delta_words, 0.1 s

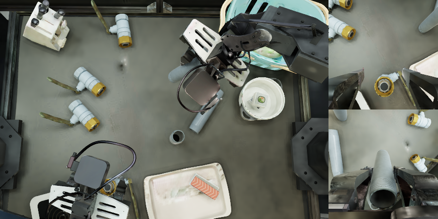R 68 547 178, -42 91 0, -76 -36 54, 33. L -122 598 -64, 15 88 45, 96 -3 -27, 60. Camera 734, 2 99 15, 100 -2 0

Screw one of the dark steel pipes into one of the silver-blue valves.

R right 0 tipaway 0 close 33 L left 2 down 10 near 16 tipaway 7 ccw 8 tipright 1 close 1
